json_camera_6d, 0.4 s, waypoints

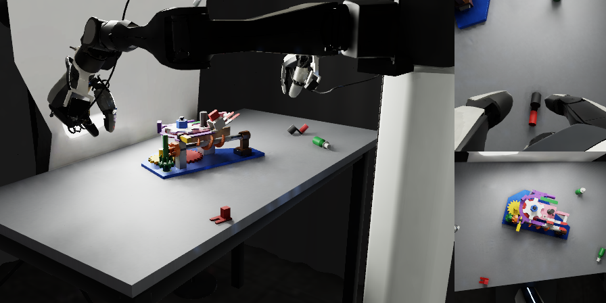R 201 -194 1712, -36 92 15, -30 -27 91, 35, tips -11 -103 80, -12 -41 86, -23 -74 14, -41 -74 7, -58 -73 -5. L -281 -48 1189, 44 72 53, -88 23 42, 22, tips 12 -96 78, 13 -48 77, 18 -72 14, 35 -73 4, 53 -71 -3. Camera 492, 0 -95 -31
{"right": {"position": [0.201, -0.194, 1.712], "rotation": [-0.882, -0.288, -0.374, -0.300, -0.270, 0.915], "gripper": 0.035, "thumb": [-0.011, -0.103, 0.080], "index": [-0.012, -0.041, 0.086], "middle": [-0.023, -0.074, 0.014], "ring": [-0.041, -0.074, 0.007], "little": [-0.058, -0.073, -0.005]}, "left": {"position": [-0.281, -0.048, 1.189], "rotation": [-0.175, 0.654, -0.736, -0.878, 0.234, 0.417], "gripper": 0.022, "thumb": [0.012, -0.096, 0.078], "index": [0.013, -0.048, 0.077], "middle": [0.018, -0.072, 0.014], "ring": [0.035, -0.073, 0.004], "little": [0.053, -0.071, -0.003]}}

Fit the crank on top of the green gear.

{"right": {"position": [0.225, -0.118, 1.755], "rotation": [-0.923, -0.103, -0.371, -0.356, -0.140, 0.924], "gripper": 0.042, "thumb": [-0.011, -0.102, 0.080], "index": [-0.012, -0.042, 0.086], "middle": [-0.023, -0.074, 0.014], "ring": [-0.041, -0.074, 0.007], "little": [-0.058, -0.073, -0.005]}, "left": {"position": [-0.281, -0.048, 1.189], "rotation": [-0.175, 0.653, -0.737, -0.878, 0.234, 0.416], "gripper": 0.028, "thumb": [0.012, -0.095, 0.078], "index": [0.013, -0.048, 0.077], "middle": [0.018, -0.072, 0.014], "ring": [0.035, -0.073, 0.004], "little": [0.053, -0.071, -0.003]}}
